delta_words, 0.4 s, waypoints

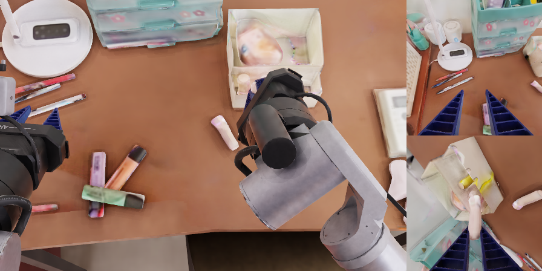R 84 736 348, -1 73 68, -49 59 -64, 17. L -223 649 273, 6 58 81, 100 0 -8, 37. Camera 873, 0 94 34, 100 0 0

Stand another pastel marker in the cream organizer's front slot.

R right 2 up 4 away 19 tipnear 3 cw 25 tipleft 22 close 14 L right 0 tipaway 0 close 1
